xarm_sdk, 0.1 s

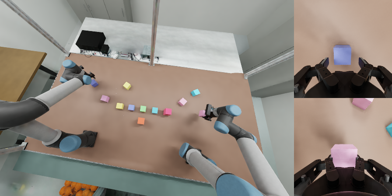R 406 -580 126, 0 0 -100, 98 -21 0, 50. L 601 662 90, 0 0 -100, 74 -67 0, 85. Camera 250 -34 959, 27 4 -96, 15 -99 0
right.set_servo_cartesian([405.7, -579.9, 126.1, 180.0, -0.1, 77.6])
right.set_gripper_position(502)
left.set_servo_cartesian([601.1, 661.9, 90.3, -179.9, 0.1, 48.0])
left.set_gripper_position(848)

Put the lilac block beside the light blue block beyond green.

right.set_servo_cartesian([405.9, -580.0, 126.3, 180.0, -0.1, 77.6])
right.set_gripper_position(102)
left.set_servo_cartesian([599.3, 665.0, 87.4, -179.7, 0.2, 48.4])
